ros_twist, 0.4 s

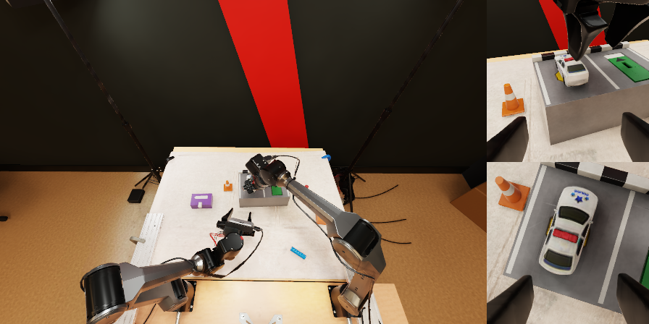R 384 15 163, 39 15 -91, 37 -93 1, 62. L 260 81 151, 94 -22 -24, -23 -97 1, 68. Camera -68 43 876, 63 4 -77, 2 -100 -3

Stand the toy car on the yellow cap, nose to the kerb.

right_twist: {linear: {x: -0.006, y: -0.005, z: 0.001}, angular: {x: 0.02, y: 0.01, z: 0.05}}
right_gripper: {position: 0.063}
left_twist: {linear: {x: 0.000, y: 0.000, z: 0.000}, angular: {x: 0.00, y: 0.00, z: 0.00}}
left_gripper: {position: 0.070}
